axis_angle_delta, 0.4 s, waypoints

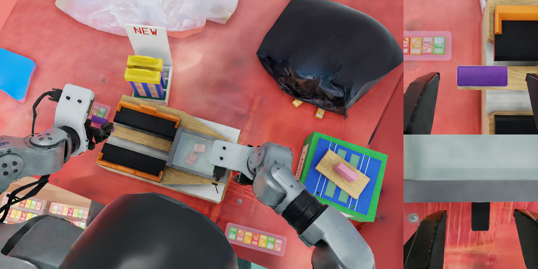R 248 -27 67, -4 22 -97, 98 18 0, 41. L 184 271 150, 57 9 -82, 17 -98 1, 54. Camera 115 -1 788, 22 11 -97, 46 -89 0

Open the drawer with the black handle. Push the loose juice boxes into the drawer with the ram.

right position: -0.2 0.1 -2.2; rotation: -0.85 0.44 0.28 0.4; gripper: 4.1
left position: 0.3 0.2 -1.7; rotation: -0.13 0.68 0.72 0.6; gripper: 5.4
